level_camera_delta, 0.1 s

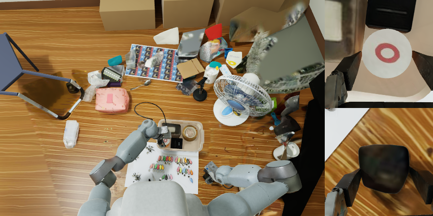R 314 1554 200, -7 99 9, 74 -1 67, 68. L 18 1500 429, 31 95 2, 7 0 -100, 70. Camera 1574, 0 91 41, 100 0 0

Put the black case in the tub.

R498489500500500500459 L499481499500500500501
